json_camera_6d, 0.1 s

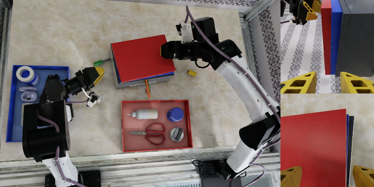R 115 -169 797, -56 -17 81, 83 -15 54, 61. L -147 -81 767, 83 -48 26, -19 21 96, 26. Camera 860, 19 -21 -96
{"right": {"position": [0.115, -0.169, 0.797], "rotation": [-0.031, -0.973, -0.227, 0.827, -0.153, 0.542], "gripper": 0.061}, "left": {"position": [-0.147, -0.081, 0.767], "rotation": [0.519, 0.851, -0.081, -0.186, 0.205, 0.961], "gripper": 0.026}}

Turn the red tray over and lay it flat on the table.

{"right": {"position": [0.114, -0.166, 0.806], "rotation": [-0.030, -0.973, -0.227, 0.827, -0.152, 0.542], "gripper": 0.060}, "left": {"position": [-0.138, -0.087, 0.769], "rotation": [0.523, 0.848, -0.084, -0.185, 0.209, 0.960], "gripper": 0.025}}
